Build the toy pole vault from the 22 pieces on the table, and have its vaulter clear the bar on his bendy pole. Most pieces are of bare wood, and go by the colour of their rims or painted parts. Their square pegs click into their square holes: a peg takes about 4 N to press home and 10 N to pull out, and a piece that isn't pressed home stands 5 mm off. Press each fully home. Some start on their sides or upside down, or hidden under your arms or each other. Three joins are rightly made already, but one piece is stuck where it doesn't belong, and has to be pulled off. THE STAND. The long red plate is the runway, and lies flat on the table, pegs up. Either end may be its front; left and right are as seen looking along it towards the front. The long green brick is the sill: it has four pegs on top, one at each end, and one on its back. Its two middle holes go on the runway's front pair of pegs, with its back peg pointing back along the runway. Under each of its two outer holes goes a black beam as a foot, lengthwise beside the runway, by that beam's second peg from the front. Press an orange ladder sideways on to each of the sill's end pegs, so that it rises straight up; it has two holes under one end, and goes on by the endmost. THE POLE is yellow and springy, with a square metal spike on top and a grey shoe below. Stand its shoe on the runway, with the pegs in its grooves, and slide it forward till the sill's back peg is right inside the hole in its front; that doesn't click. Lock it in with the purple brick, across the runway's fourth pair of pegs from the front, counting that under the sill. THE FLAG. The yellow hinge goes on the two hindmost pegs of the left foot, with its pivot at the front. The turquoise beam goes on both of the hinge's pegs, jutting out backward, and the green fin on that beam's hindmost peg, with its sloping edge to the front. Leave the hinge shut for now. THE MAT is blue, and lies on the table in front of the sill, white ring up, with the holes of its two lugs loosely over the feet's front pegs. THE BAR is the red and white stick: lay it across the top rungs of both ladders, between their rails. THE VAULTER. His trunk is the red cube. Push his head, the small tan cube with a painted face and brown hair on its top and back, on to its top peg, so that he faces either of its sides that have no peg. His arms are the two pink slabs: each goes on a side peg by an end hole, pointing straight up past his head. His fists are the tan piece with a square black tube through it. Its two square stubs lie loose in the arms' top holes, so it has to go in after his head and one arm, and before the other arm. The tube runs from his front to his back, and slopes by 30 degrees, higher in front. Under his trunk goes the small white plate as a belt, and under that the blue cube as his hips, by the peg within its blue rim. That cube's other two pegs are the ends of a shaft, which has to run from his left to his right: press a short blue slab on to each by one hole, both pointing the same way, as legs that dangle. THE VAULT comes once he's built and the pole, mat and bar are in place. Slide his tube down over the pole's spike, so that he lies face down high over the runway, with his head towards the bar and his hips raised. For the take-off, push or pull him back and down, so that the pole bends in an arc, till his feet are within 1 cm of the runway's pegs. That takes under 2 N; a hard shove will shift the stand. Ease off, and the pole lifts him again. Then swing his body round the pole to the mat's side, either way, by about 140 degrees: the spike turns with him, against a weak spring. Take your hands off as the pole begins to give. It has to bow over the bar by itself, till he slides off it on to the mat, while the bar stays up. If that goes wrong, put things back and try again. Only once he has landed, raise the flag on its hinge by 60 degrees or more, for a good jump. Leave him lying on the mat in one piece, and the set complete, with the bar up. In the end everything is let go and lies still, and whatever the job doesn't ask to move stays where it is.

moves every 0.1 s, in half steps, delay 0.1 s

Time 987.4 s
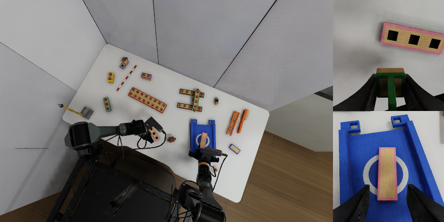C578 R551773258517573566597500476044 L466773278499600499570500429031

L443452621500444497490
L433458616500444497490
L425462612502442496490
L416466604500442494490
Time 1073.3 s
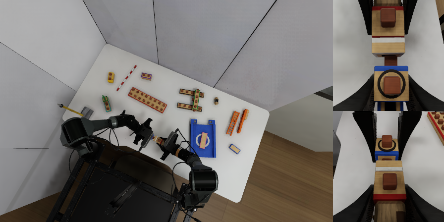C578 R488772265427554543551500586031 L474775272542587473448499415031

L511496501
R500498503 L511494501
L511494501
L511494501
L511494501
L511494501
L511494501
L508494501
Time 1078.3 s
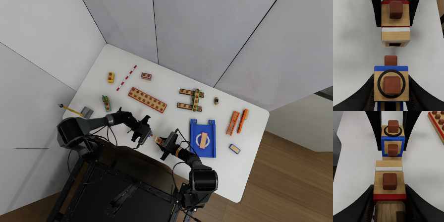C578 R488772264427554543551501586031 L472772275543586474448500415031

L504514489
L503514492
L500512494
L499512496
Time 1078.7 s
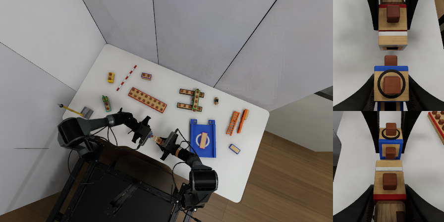C578 R488772264427554543551501586031 L473772274543586473448499415031

L500512497
L500510497
L500510497
L500510497
L499510498
L499510498
L499508498
L499508498
L499508498
L499508498
L499508498
L499508498
L500506497
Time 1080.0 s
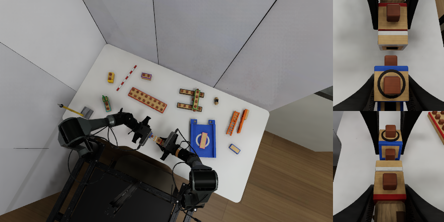C578 R488772264427554543551501586031 L472773274543586473449499414031

hold
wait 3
L502502499
L505504496
L506504495
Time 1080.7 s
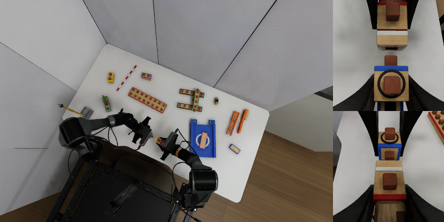C578 R488772264427554543551501586031 L473773274542587473449498414031

L508504493
L507502496
L504500499
hold
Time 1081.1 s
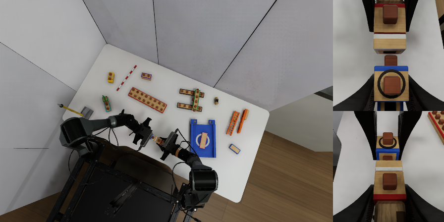C578 R488772264427554543551501586031 L473774273542587473449498414031

L503498503
L503498503
L503498503
L503498503
L503498503
L503498503
hold
L501498502
L501498502
L501498502
L501498502
L501498502
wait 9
L497496505
L492492509
L492494507
L490490506502502499490
L488488505
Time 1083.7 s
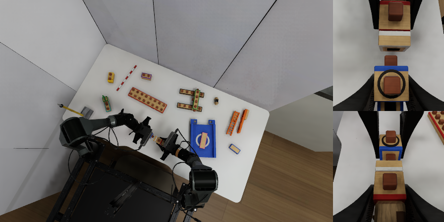C578 R488772264427554543551501586031 L473774274543587474450498413031

L487490503
L483492502
L481490503
L484492500
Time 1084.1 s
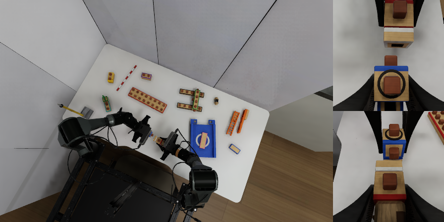C578 R488772264427554543551501586031 L472772276544586475451499413031

L486496496
L491498492
L492498494
L491498492
L491498492
L492500494
L492500494
L492500494
L492500491
L492500491
L492500491
L492500494
L492500494
L492500494
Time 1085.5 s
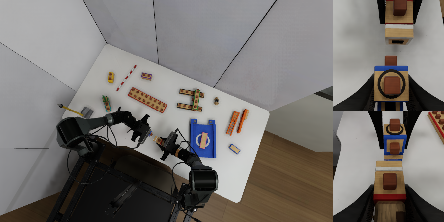C578 R488772264427554543551501586031 L471772277543586474450499413031

L492500494
L495500494
L493500495
L492500494
L493500492
L493500495
L493500495
L493500495
L495500494
L495500494
L493500495
L495500497
L499504493
L503506492
L505508490
L507510486497502500490
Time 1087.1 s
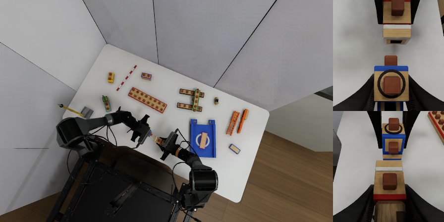C578 R488772264427554543551501586031 L471771276543586474449499414031

L508512488
L510514487
L505512490
L503510495
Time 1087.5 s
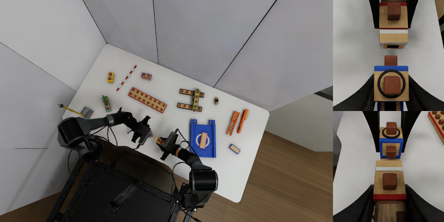C578 R488772264427554543551501586031 L472772275543586473449499414031

L502510496
L500510497
L500508497
L499508496
L499508496
L499508496
L499508496
L500508497
L500508497
L499508496
L499506496
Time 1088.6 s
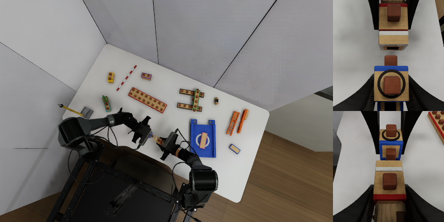C578 R488772264427554543551501586031 L473773274543586473449499414031

L499506496
L497506497
L497506497
L497506497
L499506498
L497506497
L499506498
L499506498
L499506498
L500504497
L500504497
L500504497
L499504498
L499504498
L500506497501500502490
L503506495503500503490
L505508490
L506510492
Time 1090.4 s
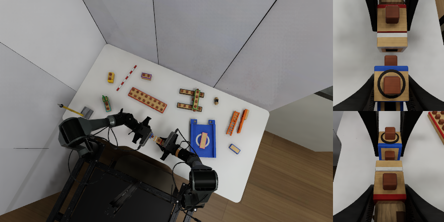C578 R488772264427554543551501586031 L473773273543586473448499414031

L505508496
L502504499
hold
hold
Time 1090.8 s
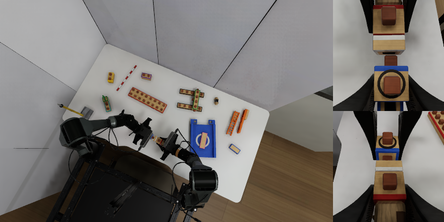C578 R488772264427554543551501586031 L474774273542587473448499415031

L503502500
L506502500
L507502499
L510500499
L511500498
L514498498
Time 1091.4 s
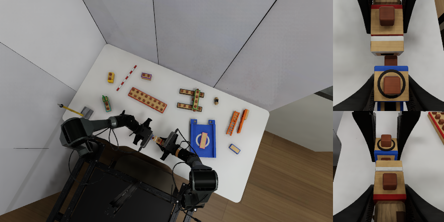C578 R488772264427554543551501586031 L474775272541587473448499415031

L514496501
L513496502
L513494502
L511494501
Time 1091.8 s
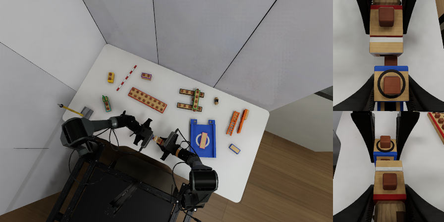C578 R488772265428554543551501586031 L474775272541587473448498414031

R497498500 L511494501
R497496500 L510494502
L511494501
L511494501
L511494501
L510494502
L510494502
L510494502
L510494502
L510494502
L508494501
L507494499
L507494499
L507496499
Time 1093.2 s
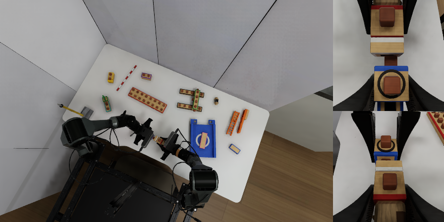C578 R488772265428554543552501586031 L474775272541587474448499415031

L495498504
L485500507
L485500507
L484494512
L479486515
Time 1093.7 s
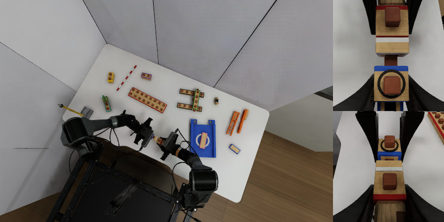C578 R488772264428554543551500586031 L475775273542587474448500414031

L476484515
L476486515
L478490514
L482494510
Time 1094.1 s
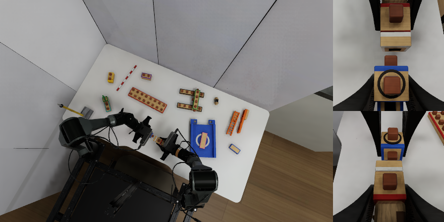C578 R488772264427554543551500586031 L473773275542587474448499414031

L485496507
L488498505
L490498503
L489498502
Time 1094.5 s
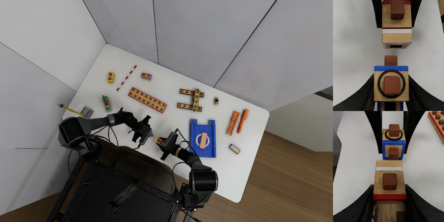C578 R488772264427554543551500586031 L473772275542587474448499414031

L487498503
L489498502
L489498502
L489498502
L489498502
L487498503
L489500502
L492502499
L490504498
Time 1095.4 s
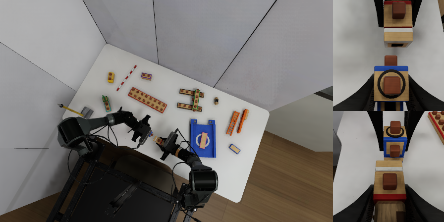C578 R488772264427554543551500586031 L472772276543587474448500414031

L490504498
L492504499
L493504498
L492504497
L492504497
L492504499
L492504499
L492504497
L492504497
L492504497
L492504497
L496504495
L499506493
L499508490
L498508489
L500510487
L500512487
L501510492
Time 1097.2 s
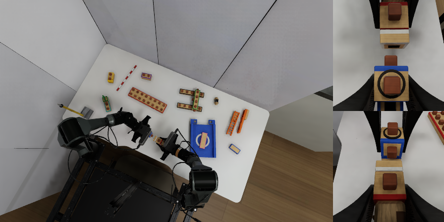C578 R488772264427554543551500586031 L472772275542587473448499415031

L500510494
L497510497
L497510497
L497508497
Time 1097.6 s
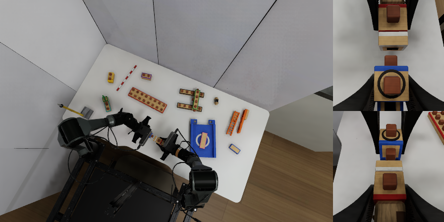C578 R488772264427554543551500586031 L473772274543586473448499415031

L499508498
L499508498
L499508498
L499508498
L497508497
L499508498
L497508497
L499506498
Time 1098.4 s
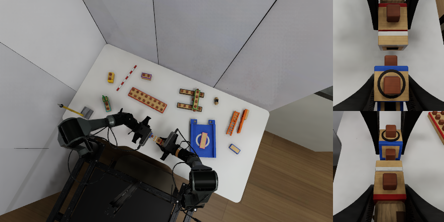C578 R488772264427554543551500586031 L473772274543587474448500414031

L499506498
L497506497
L497506497
L497506497
L499506498
L499506498
L499506498
L499504498
L499504498
L499504498
L499504498
L499504498
L502506496
L503508495
L506508492
L506508492
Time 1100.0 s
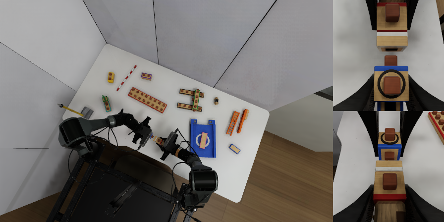C578 R488772264427554543551500586031 L473773274542587474449499414031

L503506495
L503504497
hold
hold
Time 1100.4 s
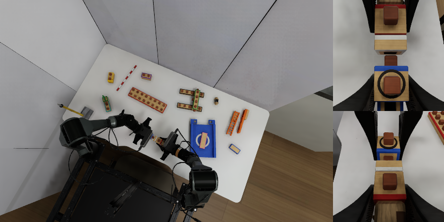C578 R488772264427554543551500586031 L474774273542587474449499414031

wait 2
L494496505
L489492509
L491494508
L488490508
L487486509
L487486509
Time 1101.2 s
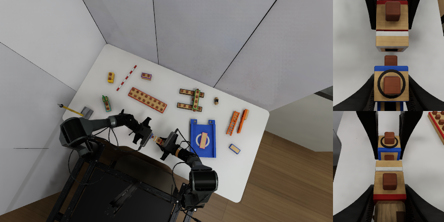C578 R488772264427554543551500586031 L473774274542587474449499414031

L485486507
L484484509
L485486507
L488488505
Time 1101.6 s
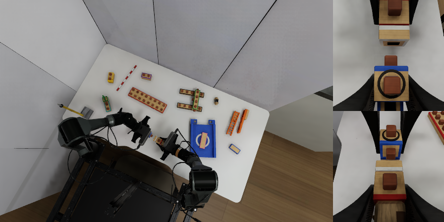C578 R488772264427554543551500586031 L471773275542587474449499414031

L493492501
L494492500
L494492500
L494492500
L494492500
L494492500
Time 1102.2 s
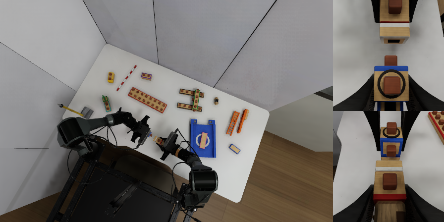C578 R488772264427554543551500586031 L471772276542587474449499414031

L496494501
L497498500
hold
hold
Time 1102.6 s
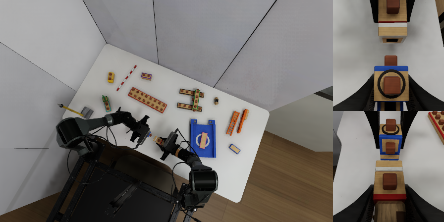C578 R488772264427554543551500586031 L470772275542587473448499414031

hold
L503502497
L506504495500498500490
L509506495
L512506495
L513508494
L516510494
L513510497
